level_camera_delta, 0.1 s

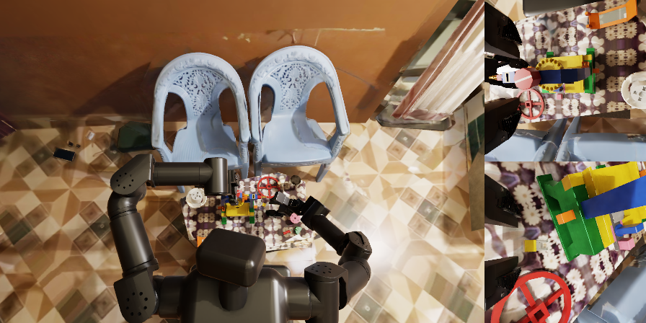R 134 1382 376, -58 78 22, 37 1 93, 41. L -37 1085 362, 16 98 9, 1 -9 100, 56. Camera 1405, -1 90 43, 100 1 0

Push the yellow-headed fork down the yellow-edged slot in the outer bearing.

R489504510499500497495 L500500500500500500499
